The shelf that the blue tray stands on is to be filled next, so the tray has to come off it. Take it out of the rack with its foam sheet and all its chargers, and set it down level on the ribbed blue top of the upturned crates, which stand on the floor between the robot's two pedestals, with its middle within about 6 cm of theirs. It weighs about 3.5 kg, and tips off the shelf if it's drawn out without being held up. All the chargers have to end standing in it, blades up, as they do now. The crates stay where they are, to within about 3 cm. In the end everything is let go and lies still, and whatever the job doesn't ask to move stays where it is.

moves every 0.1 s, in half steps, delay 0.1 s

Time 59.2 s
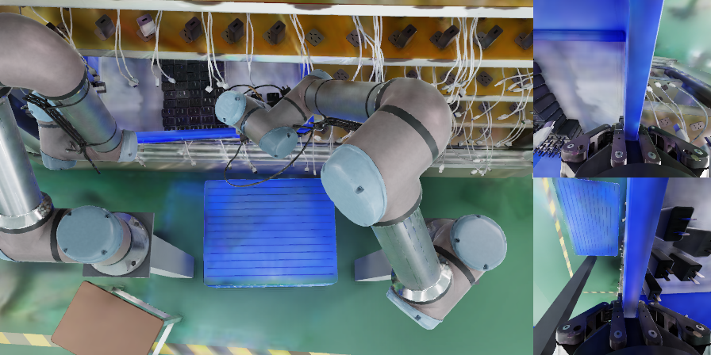C577 R523831358554584510494492600018 L378828393499585553400502495018

R503496498 L499498496
R505494493 L501496494
R509490485 L506494485494500499490
R514488476 L512492476492500499490
R522488463 L517492464487500500490
R526490452 L522494457484502500490
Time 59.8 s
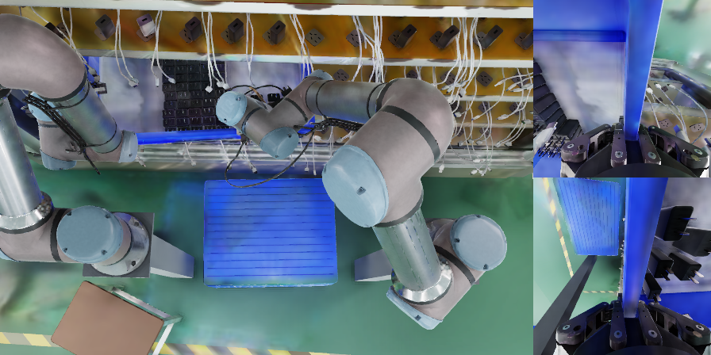C577 R524831356554584509495493600018 L379828391499586551400502495018

R529492447 L526494452483502501490
R531494443 L529494449483502501490
R532494440502502499490 L531494448483502501490
R533496439 L532494447483502501490
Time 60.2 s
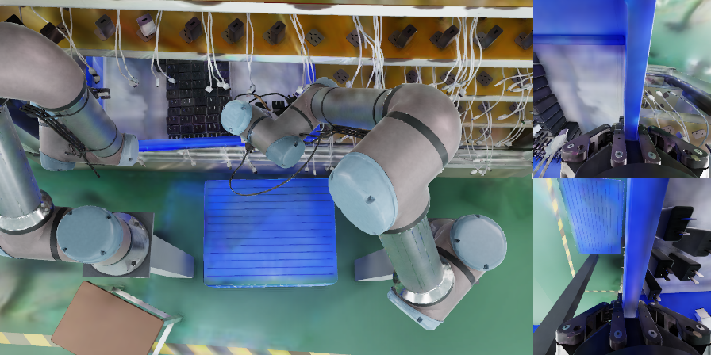C577 R528830350554584509495493600019 L382828385500590544400502496018

R533496439 L533494449483502501490
R535496437500504500490 L535494450483502501490
R535496437 L536494452483502501490
R536496439 L536494454483502501490
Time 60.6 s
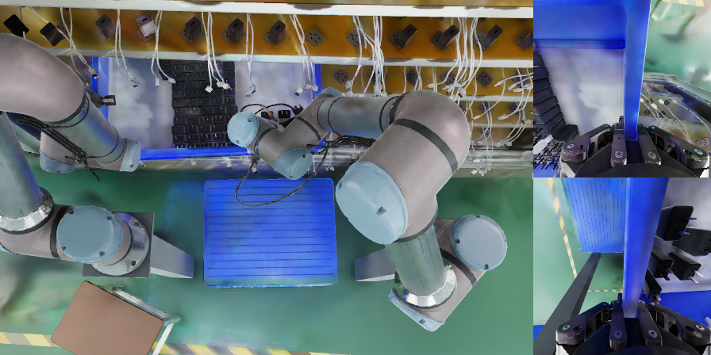C577 R532830342554584509496492600019 L387828379501593537400502497018

R536496439 L537496456484504500490
R536496439500504500490 L538496458484504500490
R538496438 L540496456484504500490
R539496439 L541496458484504500490
